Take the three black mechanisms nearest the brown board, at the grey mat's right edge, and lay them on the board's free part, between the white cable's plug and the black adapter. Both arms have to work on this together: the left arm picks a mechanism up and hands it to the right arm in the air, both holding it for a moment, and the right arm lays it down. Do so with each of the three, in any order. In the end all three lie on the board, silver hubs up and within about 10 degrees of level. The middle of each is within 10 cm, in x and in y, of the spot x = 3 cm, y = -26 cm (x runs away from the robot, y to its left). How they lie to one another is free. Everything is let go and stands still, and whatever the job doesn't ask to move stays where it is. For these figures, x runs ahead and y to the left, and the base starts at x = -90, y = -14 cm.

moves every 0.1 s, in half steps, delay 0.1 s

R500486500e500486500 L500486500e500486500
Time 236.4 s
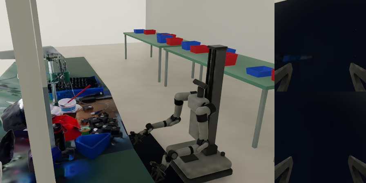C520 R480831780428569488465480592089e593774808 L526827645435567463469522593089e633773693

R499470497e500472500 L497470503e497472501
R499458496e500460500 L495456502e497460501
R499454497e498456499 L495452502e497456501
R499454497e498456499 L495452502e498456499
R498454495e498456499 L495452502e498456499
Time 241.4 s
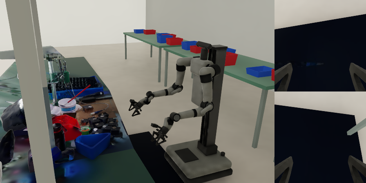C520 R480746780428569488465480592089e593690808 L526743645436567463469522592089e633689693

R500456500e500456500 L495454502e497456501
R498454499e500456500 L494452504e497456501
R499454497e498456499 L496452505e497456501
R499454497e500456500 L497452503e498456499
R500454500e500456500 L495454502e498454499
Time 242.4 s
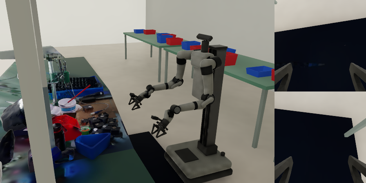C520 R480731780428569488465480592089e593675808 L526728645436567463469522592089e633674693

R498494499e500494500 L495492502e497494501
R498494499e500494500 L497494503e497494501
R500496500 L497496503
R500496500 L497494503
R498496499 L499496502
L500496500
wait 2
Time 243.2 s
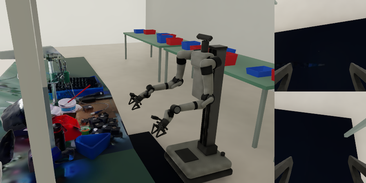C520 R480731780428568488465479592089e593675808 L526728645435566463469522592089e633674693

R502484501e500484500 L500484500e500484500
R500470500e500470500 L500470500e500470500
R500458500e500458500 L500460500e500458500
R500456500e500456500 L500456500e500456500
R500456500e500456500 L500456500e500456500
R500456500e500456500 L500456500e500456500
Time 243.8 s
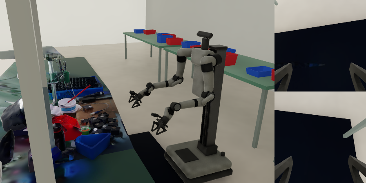C520 R480725780428568488465479592089e593669808 L526722645436567463469522592089e633668693

R500456500e500456500 L500456500e500456500
R500456500e500456500 L500456500e500456500
R500456500e500456500 L500456500e500456500
R500454500e500456500 L500456500e500456500
R500456500e500456500 L500456500e500456500
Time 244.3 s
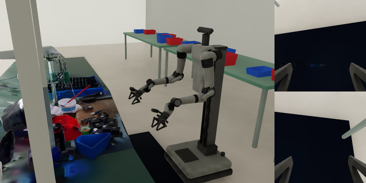C520 R480716780428568488465479592089e593660808 L526713645436567463469522592089e633660693

R500454500e500456500 L500456500e500456500
R500454500e500456500 L499456502e500456500
R500454500e500456500 L499456502e500456500
R500454500e500454500 L500454500e500456500
R498454499e500454500 L500454500e500456500
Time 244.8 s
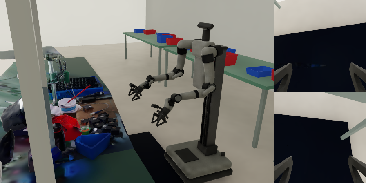C520 R480707780428568488465479592089e593651808 L526704645435567463469522593089e633651693

R498456499e500456500 L498454499e498456499
R500458500e500456500 L498456499e498456499
R502458501e500456500 L500456500e500456500
R502462501e500460500 L501460498e500460500
R500474500e500474500 L501474498e500474500
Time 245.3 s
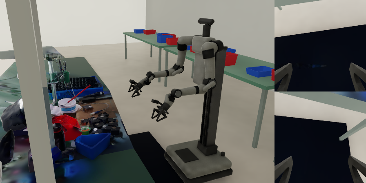C520 R480699780428568488465479592089e593644808 L526696645435566463469522593089e633643693

R500486500e500486500 L500488500e500486500
R500496500e500494500 Le500494500
Re500496500 Le500496500
Re500496500 Le500496500
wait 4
R522482493500492494500 L514484516502512494500
R543466488502484488500 L526470529505526487500
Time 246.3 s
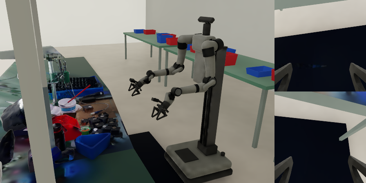C520 R480696780429569488465480591089e593641809 L526693645436567464470522593089e634640692

R550454486502480488500 L531462532505532487500
R555464490504480484500 L537468533504530484500
R557470491504480484500 L539474538504530482500
R555466488501480485500 L537472539505532485500
R555464488502480484500 L536468534505532485500
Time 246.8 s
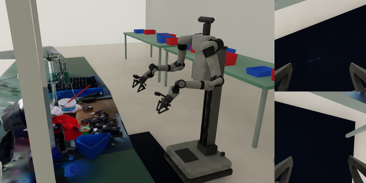C520 R492686776440577478448483584089e596639819 L533684654437576484498519598089e643635681

R555464488504480484500 L536468534505530485500
R553462487503480486500 L536468536505530485500
R553460487503480486500 L532462535504532484500
R555462490504482484500 L535462534504532484500
R553460489503482486500 L535462534504532484500
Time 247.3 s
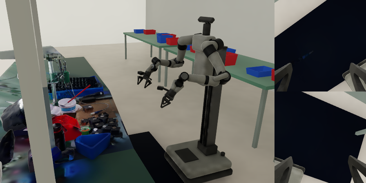C520 R505677773454584471434489574089e596634829 L541677662445584502524513596089e649625670

R550458486501480485500 L535464532504532484500
R547454487502480488500 L535464534505530485500
R546454491502480488500 L533462533505530485500
R549454488503480486500e471452532 L532462535505532485500
R525470496503490492500e477464522 L518474519503520492500
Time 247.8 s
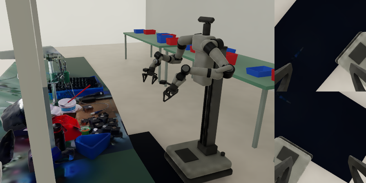C520 R521668769475590465420501560089e592627836 L550667672463590521552502585089e651610659

R497482503 L502486505500506500500
R494494504 L501498504
R497496501 L500500506
R497496501 L502500507
R497496501 L500498506
L500498506
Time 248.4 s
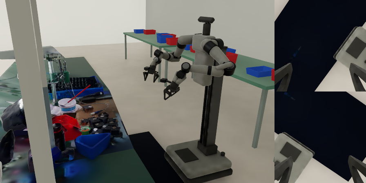C520 R523665769477591465418501557089e589623839 L552665673466591523556500583089e651605657

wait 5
B505500501
B510500500
B515500500
B518500500
B519500500
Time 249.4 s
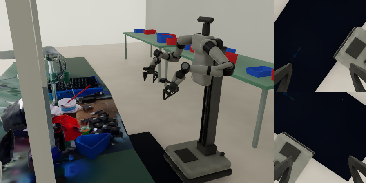C520 R521665768477591465418501557089e588623838 L550665673466591524557500582089e649605657

B519500500
B519500500
B519500500
B519499500
B519499500
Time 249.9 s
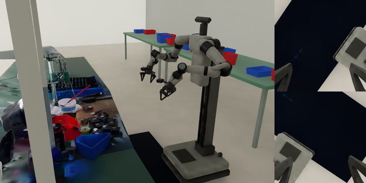C520 R515665766477591465418501557089e582623836 L545665671466591524557500582089e644605655

B519499500
B519499500
B519499500
B519499500
B519499500
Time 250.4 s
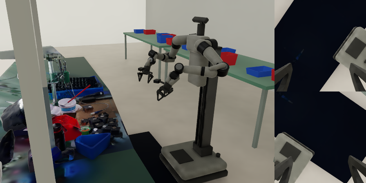C520 R510665764477591465418501557089e577623834 L539665669466591524557500582089e639605653

B519499500
B519499500
B519499500
B519499500
B519499500
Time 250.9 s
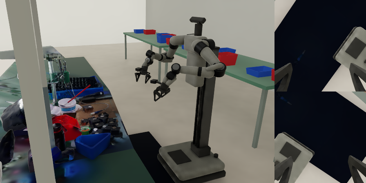C520 R504665762477591465418501557089e571623832 L533665667466591524557500582089e632605650

B519499500
B519499500
B519499500
B519499500
B520499500
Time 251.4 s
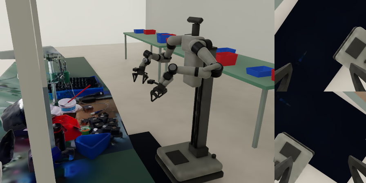C520 R498665760477591465418501557089e565623830 L528665665466591524557500582089e627605648

B520499500
B520499500
B519499500
B519499500
B519499500
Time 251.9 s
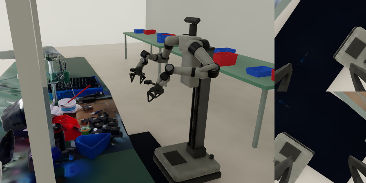C520 R492665758477591465418501557089e559623828 L522665663466591524557500582089e621605646

B519499500
B519499500
B519499500
B519499500
B519499500
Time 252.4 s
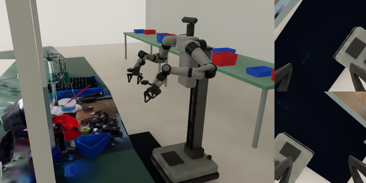C520 R487665756477591465418501557089e554623826 L516665661466591524557500582089e615605644

B519498500
B519498500
B519498500
B519499500
B519499500
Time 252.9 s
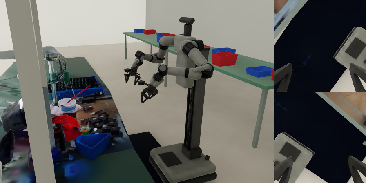C520 R481665754477591465418501557089e548623824 L510665659466591524557500582089e610605642

B519499500
B519499500
B519499500
B519499500
B519499500
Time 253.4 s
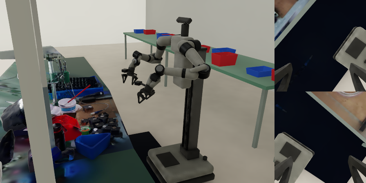C520 R475665752477591465418501557089e542623822 L505665657466591524557500582089e604605640

B519499500
B520499500
B520499500
B520499500
B519499500
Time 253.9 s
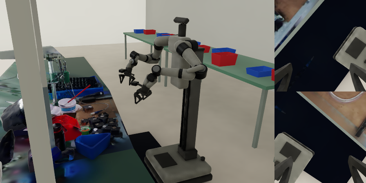C520 R470665750477591465418501557089e536623820 L499665655466591524557500582089e598605638

B519499500
B519499500
B519499500
B519499500
B519499500
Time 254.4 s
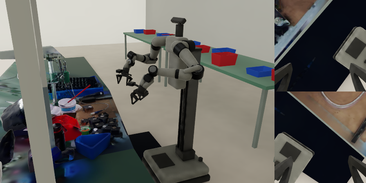C520 R464665748477591465418501557089e531623818 L493665653466591524557500582089e592605636

B519499500
B519499500
B519499500
B519498500
B519498500
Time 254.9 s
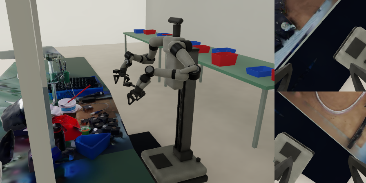C520 R458665746477591465418501557089e525623815 L488665651466591524557500582089e587605634

B519498500
B519499500
B519499500
B519499500
B519499500
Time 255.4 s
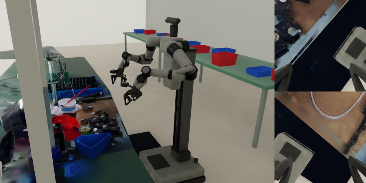C520 R453665744477591465418501557089e519623814 L482665649466591524557500582089e581605632

B519499500
B519499500
B519499500
B519499500
B519499500
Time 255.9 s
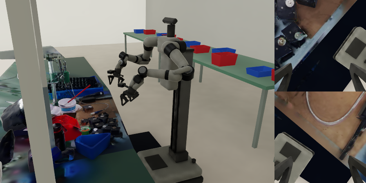C520 R447665742477591465418501557089e514623812 L476665647466591524557500582089e575605630

B519499500
B519499500
B520499500
B520499500
B520499500
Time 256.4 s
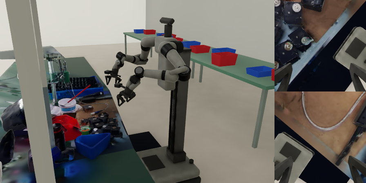C520 R441665740477591465418501557089e508623810 L471665645466591524557500582089e570605628

B519499500
B519499500
B519499500
B519499500
B519499500
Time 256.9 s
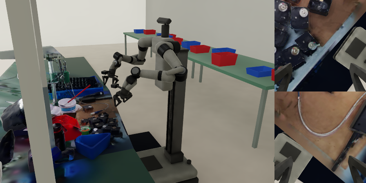C520 R436665738477591465418501557089e503623808 L465665643466591524557500582089e564605626

B519499500
B519498500
B519498500
B519498500
B519499500
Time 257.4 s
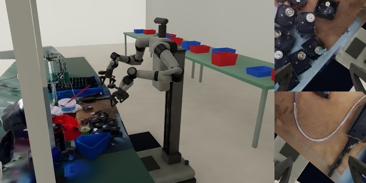C520 R430665736477591465418501557089e497623806 L460665641466591524557500582089e559605624

B519499500
B519499500
B519499500
B519499500
B519499500
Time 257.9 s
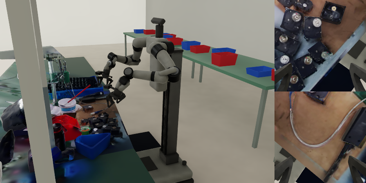C520 R424665734477591465418501557089e491623804 L453665639466591524557500582089e553605622

B514499500
B509499500
B505499500
hold
hold
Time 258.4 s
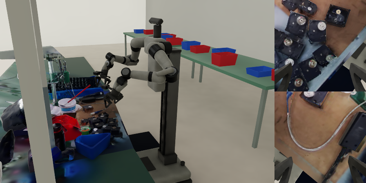C520 R421665732477591465418501557089e487623802 L450665637466591524557500582089e549605621

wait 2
L495502502494516498495
L488506504490532498495
L483502500487536500500
L482498491485534499500
L484500498486536497500
